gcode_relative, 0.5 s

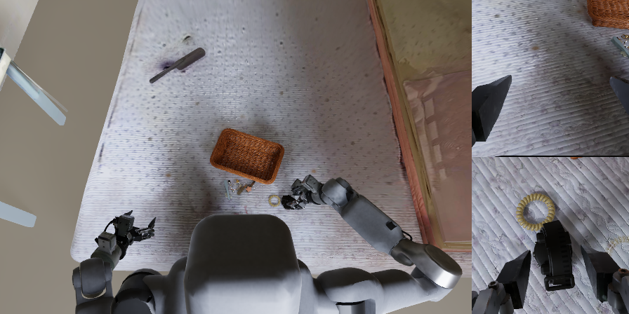R 421 -216 66, 22 37 -90, 85 -52 -1, 51. L 290 340 252, 77 -21 -60, -25 -97 1, 88. Camera -34 6 1380, 44 1 -90, 2 -100 0

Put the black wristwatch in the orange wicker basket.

T1 G91 G1 X0.3 Y-1.1 Z-11.5 A-0.2 B0.0 C0.1 S50.5
